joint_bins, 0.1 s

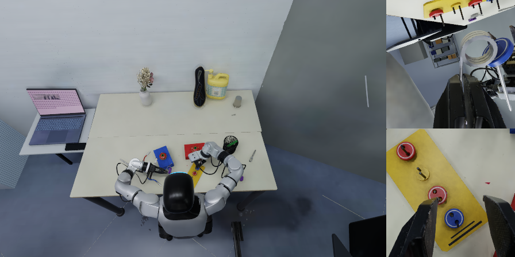R joints -80 -55 83 14 37 0 68, 272 -64 80, -23 51 -83, 91 42 1, 36. L joints -62 63 -99 33 105 64 78, 226 102 99, -21 -93 -31, 90 -30 30, 2. Camera -195 -49 1213, 54 -1 -84, -5 -100 -1

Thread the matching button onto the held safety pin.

132 129 124 129 123 129 130 111 128 128 128 128 128 128 128 0
